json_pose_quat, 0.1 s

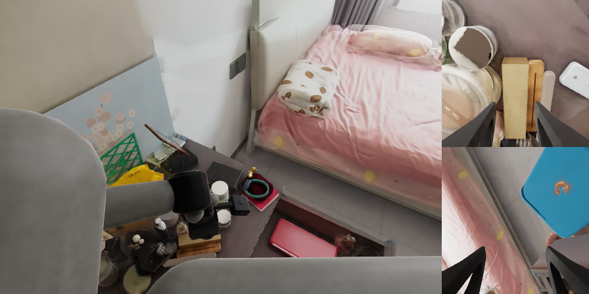R 158 -453 84, 24 -59 -77, -29 71 -64, 59. L 304 97 73, 1 -8 -100, -99 -16 0, 37. Base. Camera 67 60 625, 69 0 -72, -1 -100 -1
{"right": {"position": [0.158, -0.453, 0.084], "rotation": [0.064, -0.180, 0.924, -0.332], "gripper": 0.059}, "left": {"position": [0.304, 0.097, 0.073], "rotation": [0.027, 0.762, -0.646, 0.033], "gripper": 0.037}, "base": [0.000, 0.000, 0.000]}

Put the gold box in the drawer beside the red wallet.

{"right": {"position": [0.158, -0.454, 0.085], "gripper": 0.060}, "left": {"position": [0.300, 0.096, 0.069], "rotation": [0.031, 0.763, -0.645, 0.030], "gripper": 0.039}}
